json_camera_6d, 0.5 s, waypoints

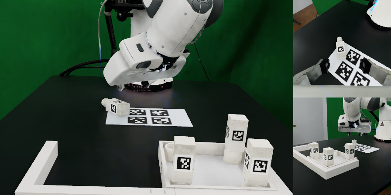R -29 -32 811, -44 54 71, 79 -14 60, 58. Camera 289, 5 -96 -28
{"arm": {"position": [-0.029, -0.032, 0.811], "rotation": [-0.422, -0.829, 0.368, 0.791, -0.138, 0.597], "gripper": 0.058}}

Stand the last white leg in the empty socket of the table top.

{"arm": {"position": [-0.038, -0.029, 0.822], "rotation": [-0.465, -0.842, 0.275, 0.706, -0.165, 0.688], "gripper": 0.059}}
